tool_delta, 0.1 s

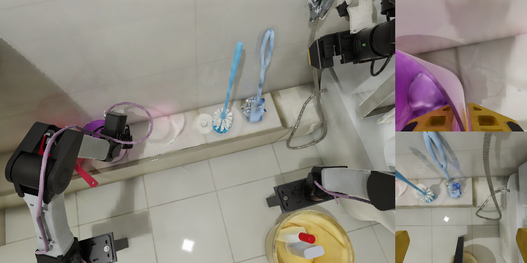R 312 525 363, -13 89 44, 97 2 24, 94. L -281 946 297, -14 88 46, 99 10 10, 8. Camera 1078, 0 95 31, 100 0 0

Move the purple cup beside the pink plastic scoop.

R500500500 L511502500497505499492
